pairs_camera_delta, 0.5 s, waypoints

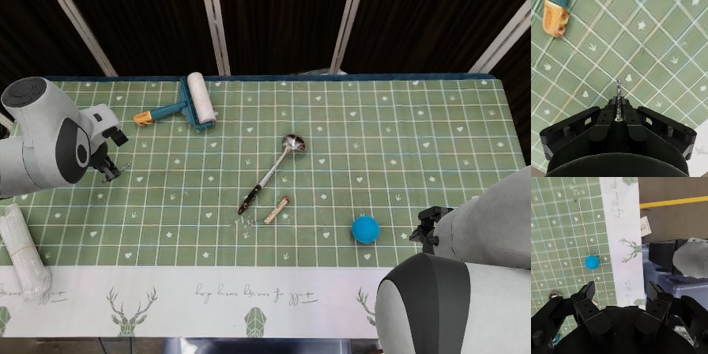R 232 139 533, 2 39 92, -12 92 -38, 85. L -374 -15 857, 2 37 93, 64 71 -30, 7. Camera 853, -2 -37 -93

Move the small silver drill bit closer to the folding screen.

L: position x=+79 y=-14 z=+5 rotation rx=-0.1 ry=-0.3 rz=+0.1 grip=-7
